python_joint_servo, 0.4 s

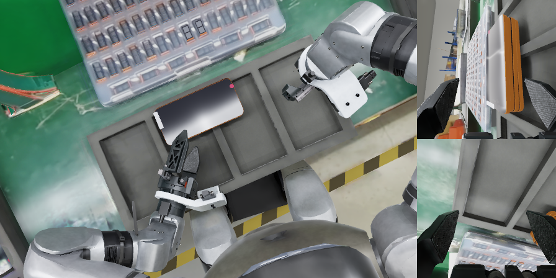R joints -118 -55 128 3 -38 -52 15, 257 -155 95, 1 0 -100, -40 92 0, 82. L joints -66 66 -130 -47 -8 46 67, 210 79 87, 80 -53 -27, -33 -2 -94, 81. Camera 174 20 741, 6 4 -100, -32 -95 -6
right.servo_j([-2.066, -0.965, 2.237, 0.045, -0.670, -0.905, 0.266])
right.gripper.move(0.082)
left.servo_j([-1.151, 1.154, -2.265, -0.813, -0.144, 0.809, 1.168])
left.gripper.move(0.081)

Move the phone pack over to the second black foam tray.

left.servo_j([-1.059, 1.046, -2.174, -0.676, -0.203, 0.820, 1.202])
left.gripper.move(0.082)
